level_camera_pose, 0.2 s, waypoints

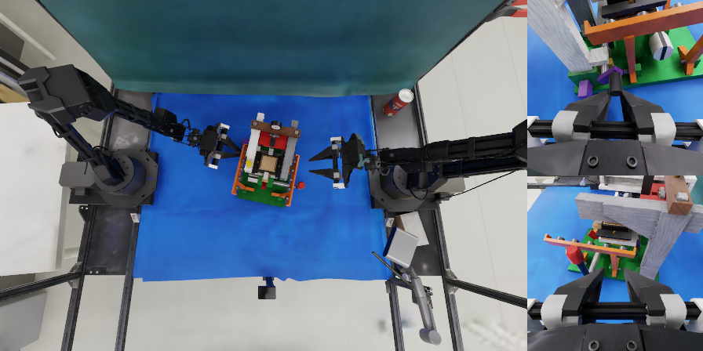R 169 673 174, -91 42 1, 1 -1 100, 28. L -75 755 241, 87 46 -15, -27 20 -94, 11. Camera 801, 2 98 21, 100 -2 0
R542668294409542501501499600028 L481689310587546485473520406011

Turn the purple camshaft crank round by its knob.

R542668294409542501501500600029 L480691313587549491480517403000
